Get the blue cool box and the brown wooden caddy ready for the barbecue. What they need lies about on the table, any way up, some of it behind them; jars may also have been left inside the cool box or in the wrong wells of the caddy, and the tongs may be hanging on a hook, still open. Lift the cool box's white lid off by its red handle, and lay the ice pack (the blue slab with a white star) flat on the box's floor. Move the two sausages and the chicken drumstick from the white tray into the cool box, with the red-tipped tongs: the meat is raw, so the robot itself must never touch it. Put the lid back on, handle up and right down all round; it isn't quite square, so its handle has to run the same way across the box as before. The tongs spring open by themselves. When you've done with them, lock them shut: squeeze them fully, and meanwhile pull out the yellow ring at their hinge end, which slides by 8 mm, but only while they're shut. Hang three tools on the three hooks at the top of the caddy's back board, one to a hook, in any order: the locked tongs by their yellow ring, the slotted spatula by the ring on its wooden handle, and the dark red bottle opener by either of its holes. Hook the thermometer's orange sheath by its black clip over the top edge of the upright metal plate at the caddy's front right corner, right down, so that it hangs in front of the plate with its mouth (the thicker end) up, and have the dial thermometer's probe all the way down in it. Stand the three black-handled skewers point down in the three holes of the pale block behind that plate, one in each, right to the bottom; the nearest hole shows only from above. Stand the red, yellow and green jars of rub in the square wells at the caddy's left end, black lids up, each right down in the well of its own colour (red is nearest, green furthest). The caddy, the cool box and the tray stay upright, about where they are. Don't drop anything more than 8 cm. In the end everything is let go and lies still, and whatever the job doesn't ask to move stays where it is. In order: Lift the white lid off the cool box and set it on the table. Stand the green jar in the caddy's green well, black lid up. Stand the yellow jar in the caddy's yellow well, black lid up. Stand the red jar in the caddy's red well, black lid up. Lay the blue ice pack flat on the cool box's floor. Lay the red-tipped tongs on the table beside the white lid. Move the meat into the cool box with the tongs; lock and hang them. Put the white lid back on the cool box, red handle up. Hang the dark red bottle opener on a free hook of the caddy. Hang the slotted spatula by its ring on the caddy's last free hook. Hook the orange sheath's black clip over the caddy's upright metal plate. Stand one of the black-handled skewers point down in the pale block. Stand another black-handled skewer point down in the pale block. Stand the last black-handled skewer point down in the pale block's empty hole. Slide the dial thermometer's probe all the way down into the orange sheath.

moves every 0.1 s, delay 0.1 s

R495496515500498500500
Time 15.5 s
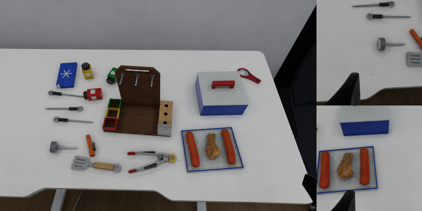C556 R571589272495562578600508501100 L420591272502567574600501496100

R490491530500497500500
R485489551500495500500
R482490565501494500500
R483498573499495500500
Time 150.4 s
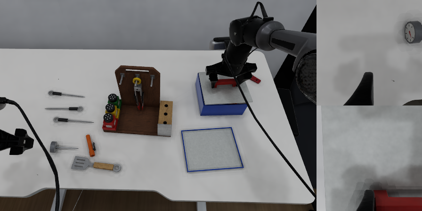C556 R554638362505599511600495503072 L411624304502594534600499496080

hold
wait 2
R502504500
R504507500501501500490
R504508500
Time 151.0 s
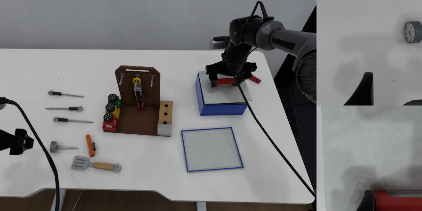C556 R554638363505599512600495503072 L411624304502594534600499496080

R504508499
R502506498
R500506497499500500490
R500505497
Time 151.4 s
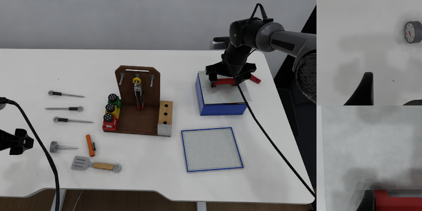C556 R554639364504599514600495503072 L411624304502594534600499496080

R500505497
R500505497
R500505497
R497505499
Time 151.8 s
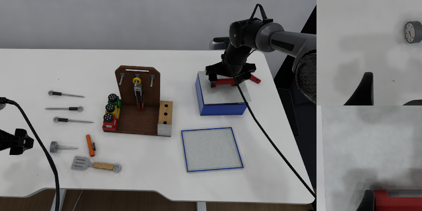C556 R554640364504599514600495503072 L411624304502594534600499496080

R494504502
R495504503501500502490
R498505503503501504490
R501506501503500504490
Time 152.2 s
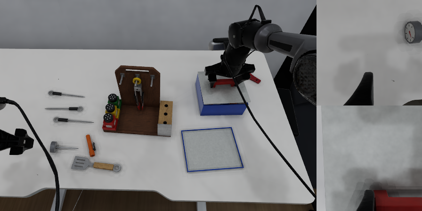C556 R553641364504599514600496503072 L411624304502594534600499496080

R501506500504500504490
R501505500503500503490
R501503500
R500502500
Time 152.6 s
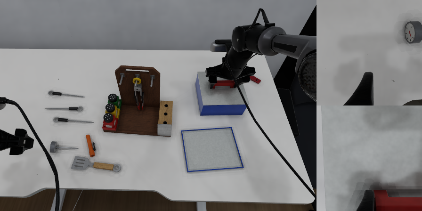C556 R553642364500599517600500502072 L411624304502594534600499496080

hold
hold
hold
R501501500500500500516
R501501500500500500516
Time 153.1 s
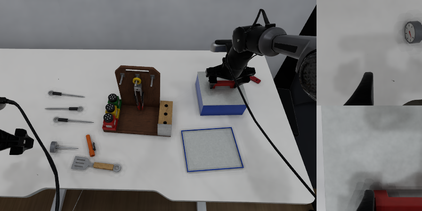C556 R553642364500598517600500502072 L411624304502594534600499496080

R500501500500500500513
R501501499
R501501498
R501501498
